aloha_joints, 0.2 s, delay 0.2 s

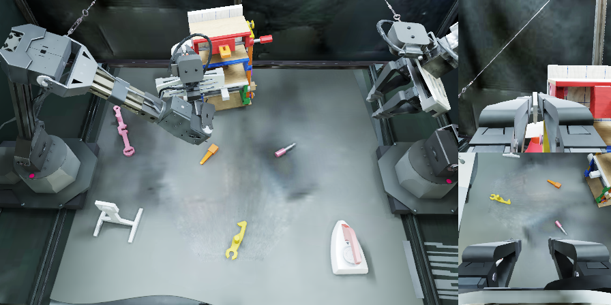R joints 1 -52 32 -1 72 2, -5 -257 315, -1 60 -80, 100 0 -1, 31. L joints 0 23 19 90 107 -131, 207 125 258, 96 22 20, 22 -98 1, 6. Camera -428 0 810, 54 2 -84, 2 -100 -1
[-0.002, 0.394, 0.328, 1.565, 1.866, -2.281, 0.10, 0.025, -0.905, 0.555, -0.015, 1.262, 0.043, 0.52]

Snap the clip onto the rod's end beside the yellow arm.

[-0.016, 0.385, 0.326, 1.560, 1.877, -2.272, 0.26, 0.049, -0.886, 0.563, -0.019, 1.243, 0.022, 0.63]
